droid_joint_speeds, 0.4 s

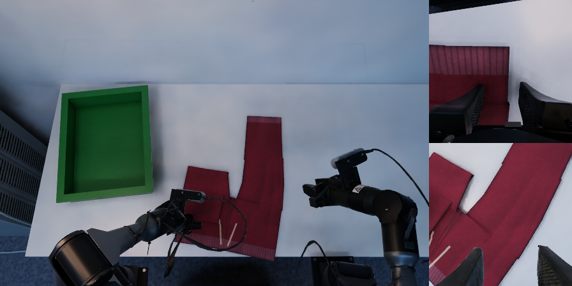R joints -9 54 -46 33 65 -37, 211 -208 229, 38 45 -81, 41 -87 -29, 34. L joints -47 89 -30 3 30 -43, 150 145 23, 6 -1 -100, 14 99 -1, 38. Camera 7 42 1063, 36 -1 -93, -2 -100 0

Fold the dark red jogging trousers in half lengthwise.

[0.00, 0.00, 0.00, 0.00, 0.00, 0.00, 0.66, 0.00, 0.00, 0.00, 0.00, 0.01, 0.02, 1.00]
